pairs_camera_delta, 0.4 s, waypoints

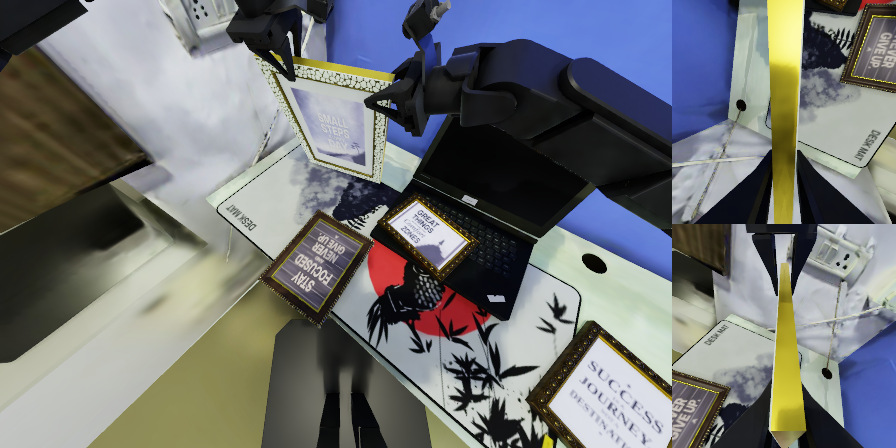R 62 -208 332, -79 -25 55, 39 -91 14, 15. L -75 -264 341, 25 25 93, -39 91 -14, 20. Base. Camera 494, -1 -50 -86

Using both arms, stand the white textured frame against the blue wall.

R: position x=+1 y=+3 z=+5 rotation rx=-0.8 ry=+0.3 rz=+0.2 grip=-15 | L: position x=+12 y=+4 z=-4 rotation rx=-0.3 ry=+1.2 rz=+1.4 grip=+25 | base forward=+0 left=+0 turn_left=+0.0
